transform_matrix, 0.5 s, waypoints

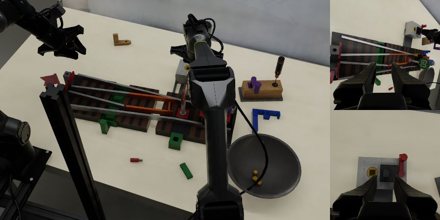R 502 -54 98, 41 7 -91, 18 -98 0, 29. L 291 247 207, 40 -43 -81, 28 -78 56, 28. Camera -360 -317 960, 57 25 -78, 40 -92 0
right matrix: 0.892 0.179 0.415 0.502 0.163 -0.984 0.074 -0.054 0.422 0.001 -0.907 0.098; gripper: 0.029
left matrix: 0.873 0.275 0.402 0.291 0.446 -0.784 -0.432 0.247 0.196 0.557 -0.807 0.207; gripper: 0.028

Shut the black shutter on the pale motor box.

right matrix: 0.892 0.178 0.415 0.517 0.162 -0.984 0.074 -0.052 0.422 0.001 -0.907 0.067
left matrix: 0.874 0.276 0.400 0.292 0.445 -0.784 -0.432 0.247 0.194 0.556 -0.808 0.207
